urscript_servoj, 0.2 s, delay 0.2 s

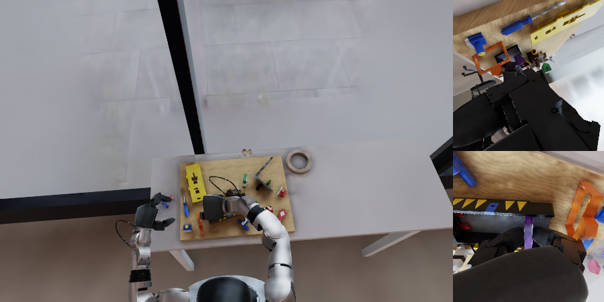R joints -68 -17 68 46 -67 -40 -22, 328 41 66, 27 2 -96, -31 95 -7, 9, tips -10 69 124, -10 86 122, -47 34 57. L joints -1 39 9 -7 5 2 -12, 309 188 155, 27 -88 -38, 90 9 42, 55, tips 30 45 121, 32 109 127, 51 33 44. Camera -41 -21 1173, 49 0 -87, -3 -100 -2
servoj([-1.1894, -0.2913, 1.1868, 0.8073, -1.1718, -0.6897, -0.3821]) # right
rq_move(230) # right
set_thumb([-0.010, 0.069, 0.124]) # right
set_index([-0.010, 0.086, 0.122]) # right
set_middle([-0.047, 0.034, 0.057]) # right
servoj([-0.0205, 0.6780, 0.1491, -0.1263, 0.0886, 0.0335, -0.2039]) # left
rq_move(108) # left
set_thumb([0.030, 0.045, 0.121]) # left
set_index([0.032, 0.109, 0.127]) # left
set_middle([0.051, 0.033, 0.044]) # left

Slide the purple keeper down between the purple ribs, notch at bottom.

servoj([-1.1818, -0.2667, 1.2048, 0.8507, -1.1946, -0.6814, -0.4217]) # right
rq_move(255) # right
set_index([-0.010, 0.087, 0.122]) # right
rq_move(93) # left
set_index([0.032, 0.108, 0.127]) # left
